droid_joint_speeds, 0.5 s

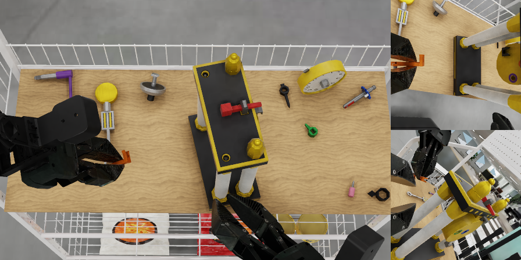R joints -14 -50 59 -119 -78 -9 -17, 452 -11 159, 74 63 -23, 40 -68 -61, 27. L joints -65 53 -77 -95 37 37 -45, 524 155 119, 17 -54 -82, -97 -24 -4, 5. Camera 238 30 1025, 35 0 -94, 1 -100 0

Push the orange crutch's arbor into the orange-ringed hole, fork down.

[0.09, 0.43, -0.05, 0.16, -0.02, -0.05, -0.14, 0.72, 0.23, 0.09, 0.19, -0.09, 0.19, -0.16, 0.16, 0.99]
